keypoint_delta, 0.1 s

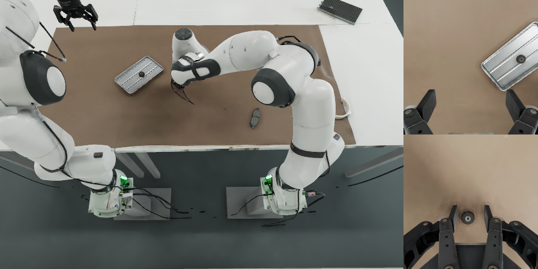R -108 943 727, -11 99 8, 57 0 82, 43. L -497 665 794, -3 100 -1, 99 3 11, 87. Camera 957, 0 91 42, 100 0 0

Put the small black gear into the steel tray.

R508505492503500504497499497
